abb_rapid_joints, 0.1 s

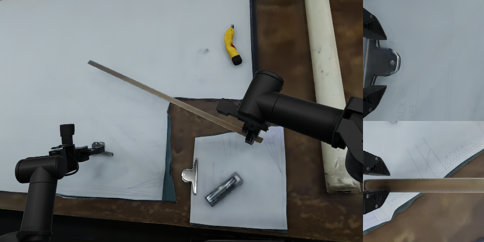R joints -95 -10 103 -71 -83 75 11, 490 -35 79, 3 1 -100, 90 -43 2, 24. L joints -7 69 -1 -77 57 58 -14, 434 637 47, 48 5 -88, 10 -100 0, 77. Camera 151 3 990, 39 24 -89, 10 -97 -22
T_ROB_R: MoveAbsJ [-94.8,-10.5,103.4,-71.4,-82.8,75.0,11.1], vmax, fine, tool0;
T_ROB_R: g_MoveTo 23.7;
T_ROB_L: MoveAbsJ [-7.4,69.1,-1.4,-76.9,56.5,57.9,-13.9], vmax, fine, tool0;
T_ROB_L: g_MoveTo 76.8;

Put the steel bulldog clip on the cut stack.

T_ROB_R: MoveAbsJ [-89.9,-9.5,94.2,-61.1,-97.4,81.0,-7.9], vmax, fine, tool0;
T_ROB_R: g_MoveTo 0.0;
T_ROB_L: MoveAbsJ [-12.7,66.4,-6.3,-73.1,52.8,56.2,-15.6], vmax, fine, tool0;
T_ROB_L: g_MoveTo 77.1;
